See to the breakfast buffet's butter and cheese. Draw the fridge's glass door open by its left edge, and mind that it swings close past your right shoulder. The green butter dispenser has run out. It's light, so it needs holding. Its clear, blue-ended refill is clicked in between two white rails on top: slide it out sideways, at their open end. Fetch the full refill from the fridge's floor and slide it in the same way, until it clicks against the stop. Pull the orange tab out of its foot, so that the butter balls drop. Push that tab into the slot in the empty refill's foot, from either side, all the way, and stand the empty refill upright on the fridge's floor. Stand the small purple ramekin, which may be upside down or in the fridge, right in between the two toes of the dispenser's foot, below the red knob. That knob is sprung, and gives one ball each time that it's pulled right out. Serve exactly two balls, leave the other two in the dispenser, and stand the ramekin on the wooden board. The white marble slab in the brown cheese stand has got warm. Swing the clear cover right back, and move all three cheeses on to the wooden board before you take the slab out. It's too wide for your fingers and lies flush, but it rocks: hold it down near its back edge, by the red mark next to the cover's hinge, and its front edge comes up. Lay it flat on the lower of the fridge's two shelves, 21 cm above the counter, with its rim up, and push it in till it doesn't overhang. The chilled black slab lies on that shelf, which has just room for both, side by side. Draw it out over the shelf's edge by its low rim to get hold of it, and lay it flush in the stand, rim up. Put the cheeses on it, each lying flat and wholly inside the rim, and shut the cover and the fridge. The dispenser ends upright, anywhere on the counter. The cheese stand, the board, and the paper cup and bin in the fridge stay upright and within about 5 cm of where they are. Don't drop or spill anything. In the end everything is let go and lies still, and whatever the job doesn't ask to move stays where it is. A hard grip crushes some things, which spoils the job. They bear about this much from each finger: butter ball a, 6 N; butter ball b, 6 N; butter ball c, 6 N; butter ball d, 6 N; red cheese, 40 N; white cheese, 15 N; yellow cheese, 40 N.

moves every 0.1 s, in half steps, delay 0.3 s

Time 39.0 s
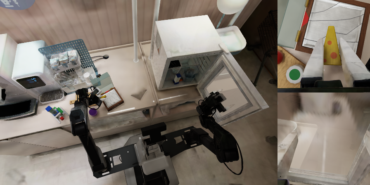C565 R639706342590505542542499409097 L432759364548571551574499433026

L377524540504484501500
L392538547502486501500
L403550550502488501500
L440558535504494501500
L467560520
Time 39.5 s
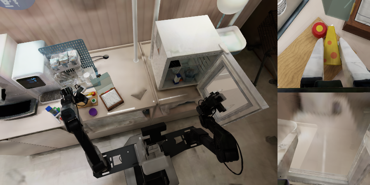C565 R639706342590505542542499409097 L399765372539571558583499445026

L490542507
L495522505
L495502503501498502507
hold
L498498501499498502514
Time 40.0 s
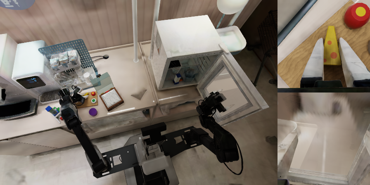C565 R639706342590505542542499409097 L389779378537571560585499448026

L498498501500500500512
L499496502502500501507
L499496502
L500494500
L499492502
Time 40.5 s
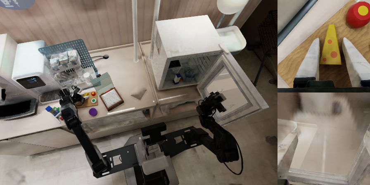C565 R639706342590505542542499409097 L389779378537571560586499448037

L499492502
hold
hold
hold
hold
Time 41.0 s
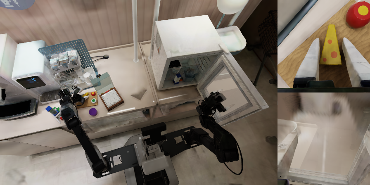C565 R639706342590505542542499409097 L389779378536571560586500448037

hold
L499492498
L497482495
L493458490
L486440484
L472430467503484505500
L461432452502468507500
L457442432504454507500
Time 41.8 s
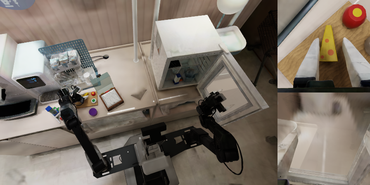C565 R639706342590505542542499409097 L389775377537571560586499448037

L453456423508446508500
L455476415509444507511
L457488417511444505511
L456496419513444504515
L457498417513444504510
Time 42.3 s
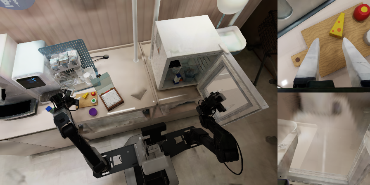C565 R639706342590505542542499409097 L378761364509569572598506481039

L457498417513444504513
L458496420513444504509
L457504422515446504511
L457508424517446505507
L461524425518448503500
